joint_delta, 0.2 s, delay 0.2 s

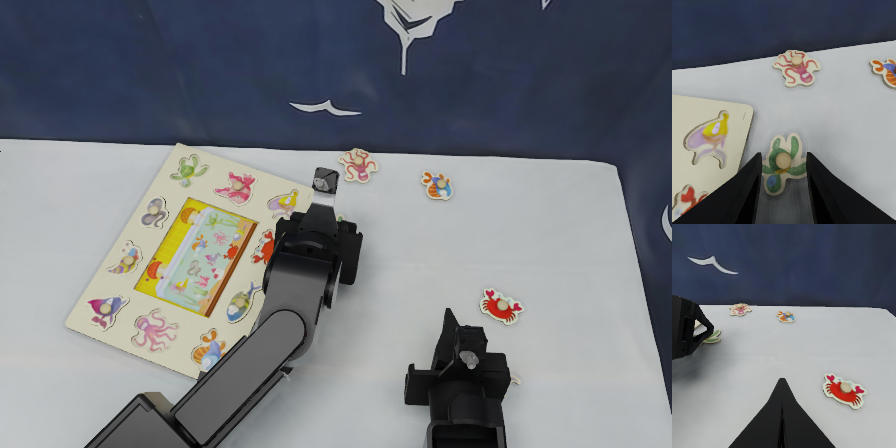R joints 20 8 24 -115 3 -25 19, 335 -141 78, 97 0 -26, 0 -100 0, 0. L joints 16 -1 -42 87 7 31 -50, 476 0 32, 75 -14 -64, -19 -98 0, 34. Camera 96 -21 747, 47 1 -88, 3 -100 0

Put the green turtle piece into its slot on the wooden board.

L505506505475509497519501
